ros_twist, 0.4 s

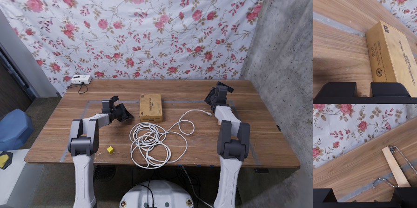R 658 -325 107, 91 -10 -40, -26 -90 -36, 32. L 573 164 24, 68 -53 -51, -10 -76 65, 0. Camera -100 -29 837, 70 3 -71, 3 -100 -2

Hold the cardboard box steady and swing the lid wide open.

right_twist: {linear: {x: -0.015, y: 0.106, z: -0.002}, angular: {x: 0.44, y: 0.01, z: -0.14}}
right_gripper: {position: 0.019}
left_twist: {linear: {x: 0.000, y: -0.008, z: 0.002}, angular: {x: 0.00, y: 0.00, z: 0.00}}
left_gripper: {position: 0.000}
